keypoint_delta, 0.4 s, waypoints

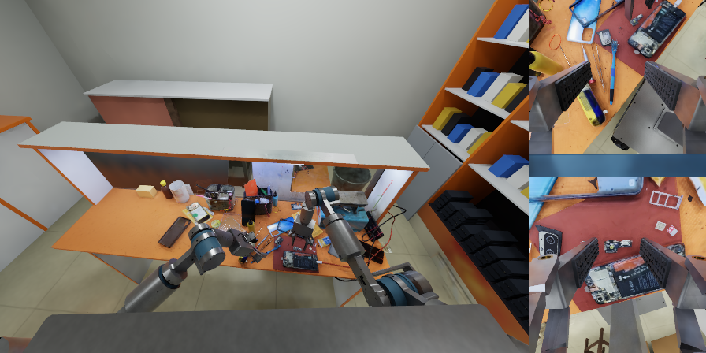R 159 840 407, 1 100 2, 91 -1 -41, 52. L -24 742 348, 43 86 29, 55 1 -84, 66. Base. Camera 876, 0 68 73, 100 1 0

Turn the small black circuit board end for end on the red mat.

R499504503496501502504501498 L501500499501501499495499505 B499500500
